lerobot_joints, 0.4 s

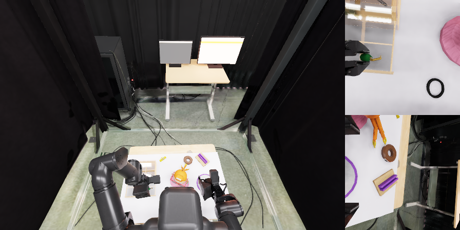R joints 27 -9 -10 -161 -18 79 -1, 364 -237 151, 82 8 -57, 12 -99 3, 105. L joints 51 164 8 -130 88 7 -1, 303 187 59, 2 -17 -99, -100 -9 -1, 13. Camera -42 38 1211, 68 -4 -73, -3 -100 2
{"right_j1.pos": 26.8, "right_j2.pos": -8.7, "right_j3.pos": -10.0, "right_j4.pos": -160.9, "right_j5.pos": -17.9, "right_j6.pos": 79.5, "right_j7.pos": -1.3, "right_grip.pos": 100, "left_j1.pos": 50.6, "left_j2.pos": 163.7, "left_j3.pos": 7.8, "left_j4.pos": -130.4, "left_j5.pos": 88.0, "left_j6.pos": 7.4, "left_j7.pos": -0.6, "left_grip.pos": 12}

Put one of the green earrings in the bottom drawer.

{"right_j1.pos": 26.8, "right_j2.pos": -8.7, "right_j3.pos": -10.0, "right_j4.pos": -160.9, "right_j5.pos": -17.9, "right_j6.pos": 79.5, "right_j7.pos": -1.3, "right_grip.pos": 100, "left_j1.pos": 56.0, "left_j2.pos": 160.7, "left_j3.pos": 10.1, "left_j4.pos": -127.9, "left_j5.pos": 85.7, "left_j6.pos": 10.5, "left_j7.pos": 1.3, "left_grip.pos": 5}
